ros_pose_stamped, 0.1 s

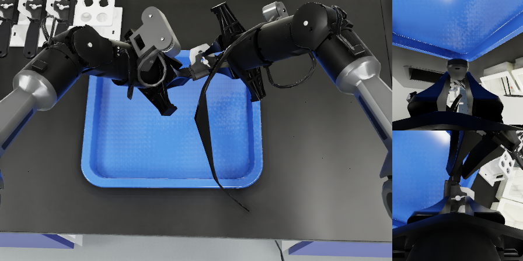R 389 -27 151, 19 62 -76, 73 42 54, 23. L 373 34 131, 26 -67 -70, 90 43 -7, 23. Camera -3 0 846, 35 0 -94, 1 -100 0
right_pose: {position: {x: 0.3888, y: -0.0268, z: 0.1512}, orientation: {x: -0.412, y: -0.842, z: -0.345, w: 0.054}}
right_gripper: {position: 0.0226}
left_pose: {position: {x: 0.3732, y: 0.0338, z: 0.1312}, orientation: {x: 0.479, y: 0.788, z: -0.235, w: 0.308}}
left_gripper: {position: 0.0233}

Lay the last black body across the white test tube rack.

right_pose: {position: {x: 0.3899, y: -0.0260, z: 0.1491}, orientation: {x: -0.413, y: -0.841, z: -0.345, w: 0.056}}
right_gripper: {position: 0.0156}
left_pose: {position: {x: 0.3732, y: 0.0339, z: 0.1310}, orientation: {x: 0.478, y: 0.788, z: -0.235, w: 0.308}}
left_gripper: {position: 0.0000}
